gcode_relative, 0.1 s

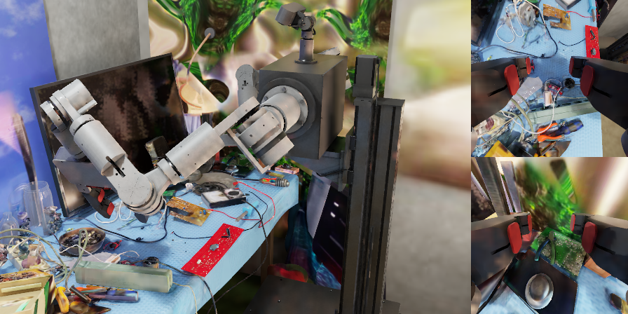R 433 -531 103, 38 -86 -34, -91 -41 1, 106. L 431 339 151, -3 -57 -82, -100 1 2, 106. Camera -420 1593 866, 35 -87 -34, -93 -37 0

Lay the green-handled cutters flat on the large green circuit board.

T1 G91 G1 X-0.3 Y2.3 Z5.1 A0.2 B0.0 C-0.1 S105.6
